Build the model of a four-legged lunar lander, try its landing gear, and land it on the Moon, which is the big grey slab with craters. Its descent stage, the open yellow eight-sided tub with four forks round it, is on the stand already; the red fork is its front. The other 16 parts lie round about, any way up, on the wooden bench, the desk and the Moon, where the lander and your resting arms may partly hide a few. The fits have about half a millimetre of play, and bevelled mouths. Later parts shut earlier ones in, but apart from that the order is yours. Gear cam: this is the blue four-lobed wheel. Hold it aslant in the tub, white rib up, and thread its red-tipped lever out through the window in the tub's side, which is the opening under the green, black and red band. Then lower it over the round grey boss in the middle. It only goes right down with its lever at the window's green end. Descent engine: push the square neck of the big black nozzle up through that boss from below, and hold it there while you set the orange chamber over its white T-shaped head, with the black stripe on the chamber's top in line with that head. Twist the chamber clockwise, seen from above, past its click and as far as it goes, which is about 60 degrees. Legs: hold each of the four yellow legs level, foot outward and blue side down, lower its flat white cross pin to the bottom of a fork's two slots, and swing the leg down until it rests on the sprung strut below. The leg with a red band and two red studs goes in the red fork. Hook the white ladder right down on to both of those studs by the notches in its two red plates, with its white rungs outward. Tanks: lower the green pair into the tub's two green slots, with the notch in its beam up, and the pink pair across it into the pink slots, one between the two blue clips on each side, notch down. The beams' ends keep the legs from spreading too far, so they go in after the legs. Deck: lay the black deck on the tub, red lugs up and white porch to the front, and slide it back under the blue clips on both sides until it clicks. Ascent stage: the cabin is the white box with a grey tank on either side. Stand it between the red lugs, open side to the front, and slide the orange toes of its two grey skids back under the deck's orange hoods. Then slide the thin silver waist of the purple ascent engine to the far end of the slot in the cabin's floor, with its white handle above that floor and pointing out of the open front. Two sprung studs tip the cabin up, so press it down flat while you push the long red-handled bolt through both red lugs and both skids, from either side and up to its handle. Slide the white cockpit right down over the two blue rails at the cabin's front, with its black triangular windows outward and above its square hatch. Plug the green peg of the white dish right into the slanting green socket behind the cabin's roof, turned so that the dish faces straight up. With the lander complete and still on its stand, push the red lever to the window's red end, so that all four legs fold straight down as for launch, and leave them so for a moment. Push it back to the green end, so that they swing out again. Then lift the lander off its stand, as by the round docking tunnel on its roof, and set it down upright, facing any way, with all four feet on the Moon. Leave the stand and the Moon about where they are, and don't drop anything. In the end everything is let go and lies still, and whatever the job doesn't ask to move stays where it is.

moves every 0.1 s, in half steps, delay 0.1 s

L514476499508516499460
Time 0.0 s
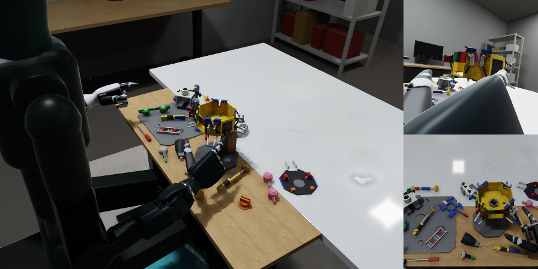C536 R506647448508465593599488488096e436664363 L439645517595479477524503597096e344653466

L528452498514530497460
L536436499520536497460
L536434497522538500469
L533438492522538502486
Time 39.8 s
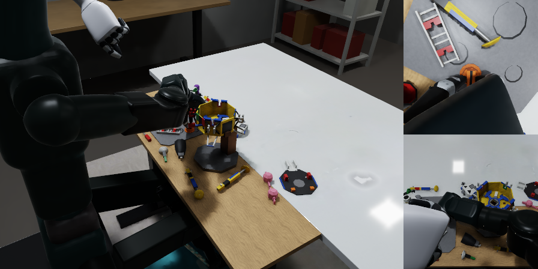C536 R489678512490599510549496587012e480612437 L443591476536592511530500405021e373516520

R500500500500500500525 L500500500500500500540
R500500500500500500512 L500500500500500500522
R500500500500500500505 L500500500500500500508
L500500500500500500505
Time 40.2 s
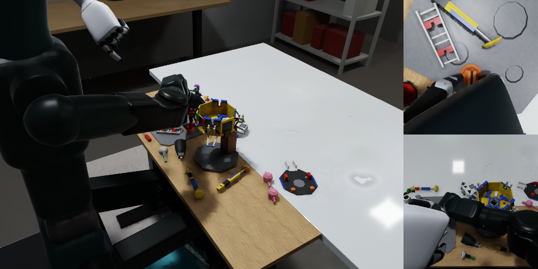C536 R489678512490599510549496587022e480612436 L443591476536592511530500405059e373516520

hold
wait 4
R502476498
R504454496
R491442491503502512500
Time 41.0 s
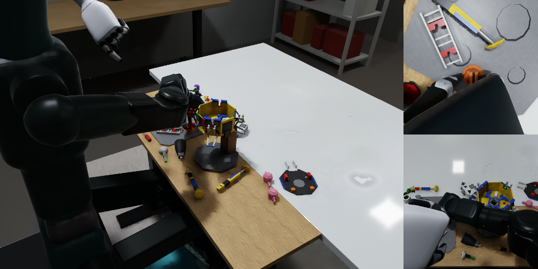C536 R488676512490599509548497588022e481612436 L443591476536592511530500405061e373516520

R481438485506508525500
R474440476506508531500
R472442472507508535500
R490464479504506522500e526510470
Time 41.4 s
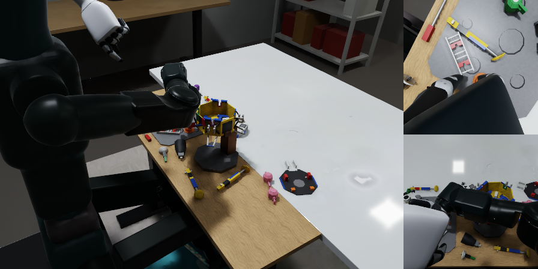C536 R480664509472595513550503586022e488609432 L443591476536592511530500405061e373516519

R496466476505504518500e527512466 L522500504492490503500
R482458469508502527500 L541502509486478505500
R484458471508504525500 L543504511488478505500
R501456466509504521500 L537510511489480507500
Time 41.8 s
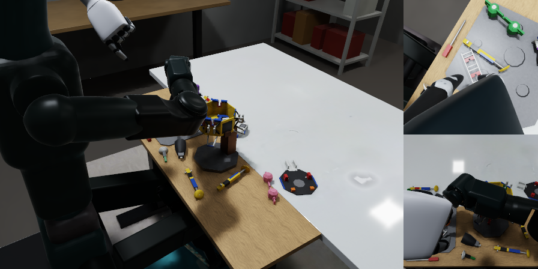C536 R476655506457588518550507586022e493611426 L448591477534594509538495408061e376515519

R497448460510502523500 L541512513489480507500
R501444456510504523500 L543512515489478507500
R511444455512504521500 L543516515487478509500
R515442455519504517500e535508434 L545518517487476509500
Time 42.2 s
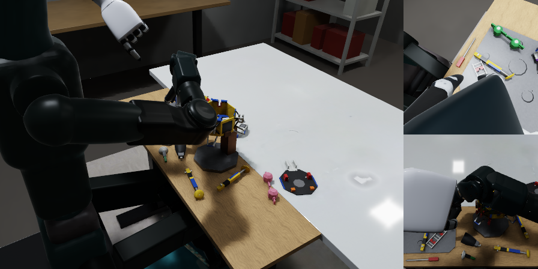C536 R473643499444579525549508587022e498612417 L455593479528596505551490414061e384514518

R519448455519506515500e527516436 L543520517487478507500
R526452452519506511500 L539522517489478507500e541518513
R526454448521506512500 L539524517489478509500e541522515
R524456446521506512500 L539524517489478509500
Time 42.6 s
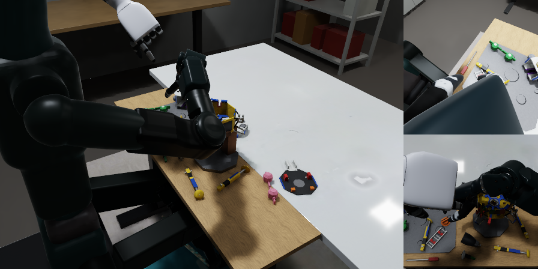C536 R475631492437568537550499587023e503616406 L463596482523597501564486425061e392516519

R527466438519508509500 L537528517489478509500
R529474432520510505500 L535530517489478509500
R526484426516508505500 L535530519491478509500
R520496445508506505500 L523522514496486506500
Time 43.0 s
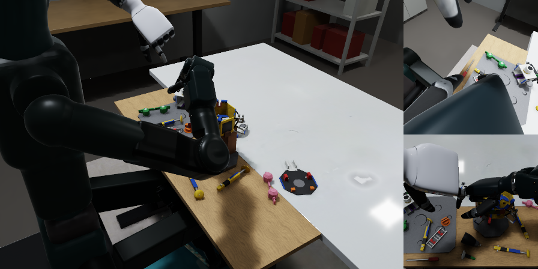C536 R479622481435558549553488584023e504621393 L471600484517598496576484436061e399519520

R520504443506508502500e510506423 L521524514493486508500e525524514
R519506431510508501500e507504404 L525530514491482509500e531530516
R522510419510510499500e502506388 L531534516489480509500
R527514438502510498500 L519526509493486508500
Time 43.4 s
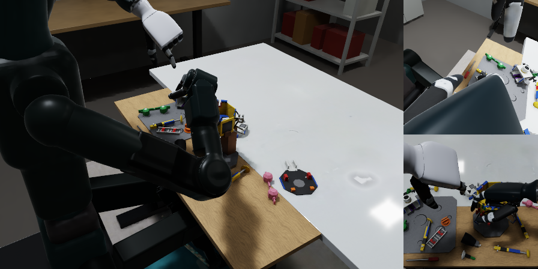C536 R481621470436552556556482581023e504625380 L476605487513599493583485446061e405522521

R523522439500510498500 L519528511493486508500
R519528435504510498500 L523534514491482509500
R518536425504512498500 L527540516491478509500
R512532445500510502500 L515530511495486508500
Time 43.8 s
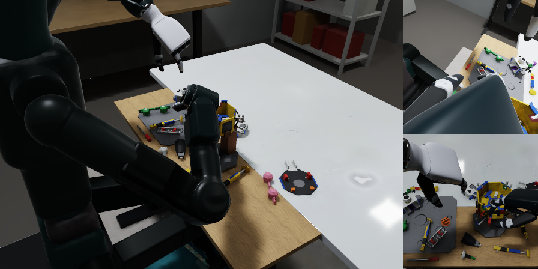C536 R485623459441552562560477577023e502627365 L480610489509599488589487457061e411526522

R518536449504516500500 L513534511495484510500
R526536444514522499500 L519542513491478511500
R525544440510522501500 L519544515491480511500e531538510
R525558440506524504500 L515548515491480513500e531542512
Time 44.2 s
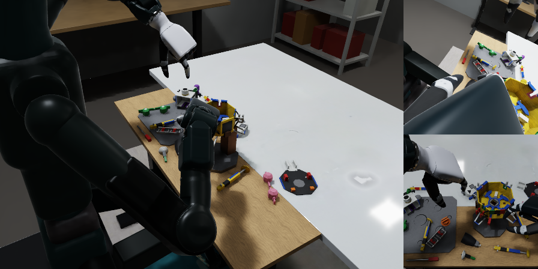C536 R489628450449547572568470567023e494633351 L484616491505599484595491469061e416530522

R526560444508526503500 L517550511489478513500
R524562446508524505500 L515550509491480513500
R518566445506524506500e408540445 L512550507493480514500
R520570443504526506500e405538453 L512550507491480511500
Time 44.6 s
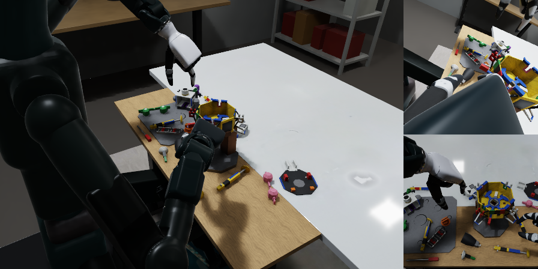C536 R495636441462541583577464553023e480639338 L487625493499598478599497484061e422536523

R514572447505524508500 L510550507491480513500
R505554462503516508500 L506536504495486510500
R503552460502516506500 L504536502495488510500
R505554454502518502500 L504542502491484511500e515540509
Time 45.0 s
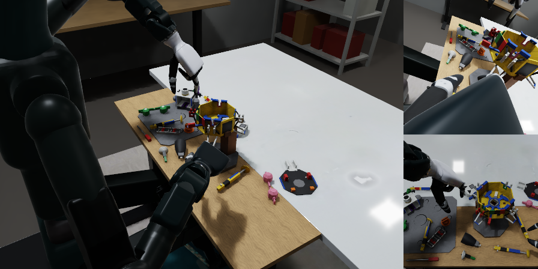C536 R499646432473538589584464541023e465643330 L489632494495596473600504495061e427542523

R506566446502520506500 L504550504491480513500e517548511
R501550462502514506500 L500538502493486510500
R495548460500514506500 L500538498493488510500
R494550451502516502500 L500542498491484511500
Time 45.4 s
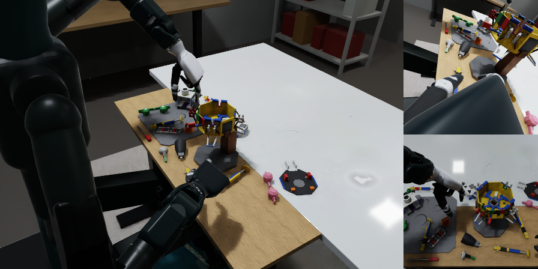C536 R500655424483535592588463530023e453645325 L489640495491594466599512506061e430550524

R492562441500518502500 L500550498491482513500
R491550457498512506500 L496540500495486512500
R491524479500506506500 L494550496493482514500
R498504494 L493564491487476519500
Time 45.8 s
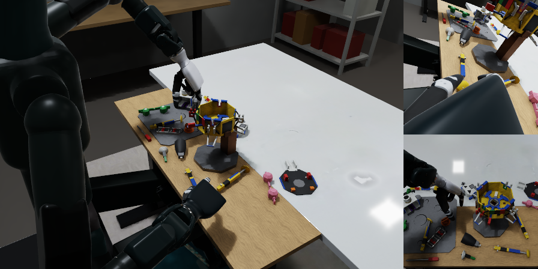C536 R499664416490536593591465523023e445644322 L489647494488591461597519516061e433555524

L487578489486474523500
L483580487486474523500
L489554489491484515500
Re509492491 L489544489493486514500
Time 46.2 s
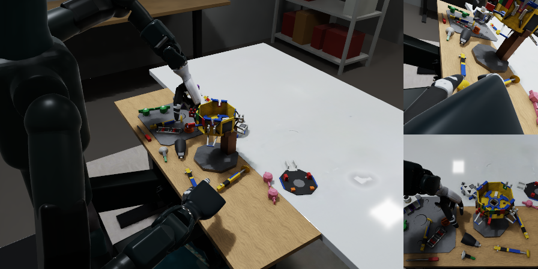C536 R499664416490535593591465523023e444644322 L488660493484586451590534529061e437565524

Re511490491 L489540487491484513500
L489538487491486511500
L489536491493488512500
L492522495495494508500
